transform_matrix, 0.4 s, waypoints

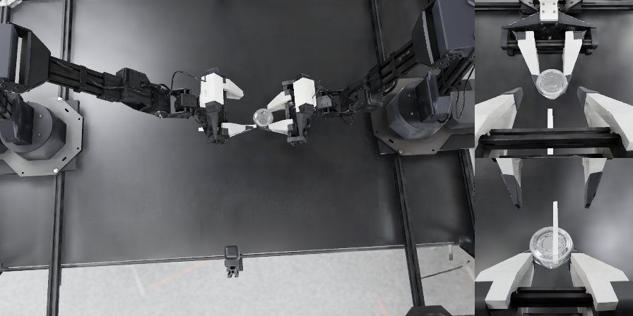R 1 -93 54, 0 92 -40, 100 0 0, 32. L 3 -46 102, 0 -89 -45, -100 0 -1, 66. Camera -313 -14 971, 24 -1 -97, -6 -100 -1
right matrix: 0.001 1.000 0.002 0.001 0.400 -0.002 0.917 -0.093 0.917 0.000 -0.400 0.054; gripper: 0.032
left matrix: -0.009 -1.000 0.002 0.003 -0.449 0.002 -0.893 -0.046 0.893 -0.009 -0.449 0.102; gripper: 0.066

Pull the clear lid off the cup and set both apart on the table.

right matrix: 0.006 1.000 0.002 0.001 0.397 -0.004 0.918 -0.090 0.918 -0.004 -0.397 0.054; gripper: 0.031
left matrix: -0.007 -1.000 0.004 0.004 -0.451 -0.001 -0.893 -0.046 0.893 -0.009 -0.451 0.101
